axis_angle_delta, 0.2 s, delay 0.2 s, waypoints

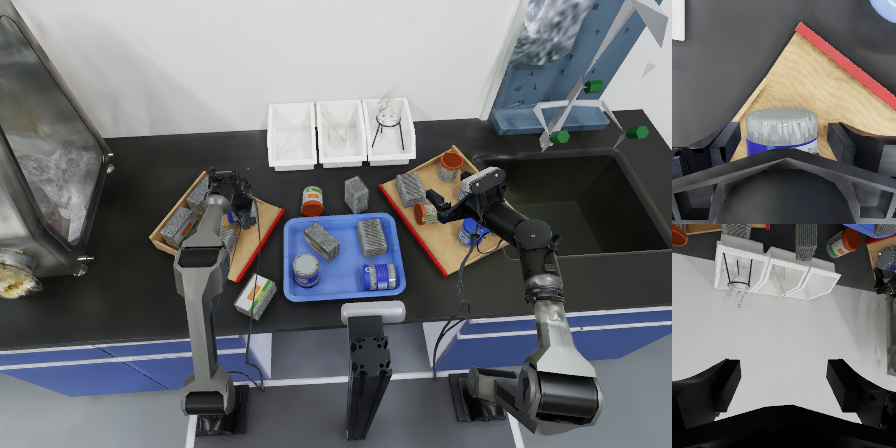R 364 -230 345, 84 44 -32, -46 89 0, 80. L 545 273 55, 34 -5 -94, -93 -19 -32, 85. Camera -174 33 1032, 55 -2 -83, -5 -100 -1

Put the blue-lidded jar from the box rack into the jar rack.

right position: -0.1 0.1 0.0; rotation: -0.14 -0.32 0.94 0.4; gripper: 8.1
left position: 0.3 0.0 0.0; rotation: -0.47 -0.47 -0.75 0.3; gripper: 5.1
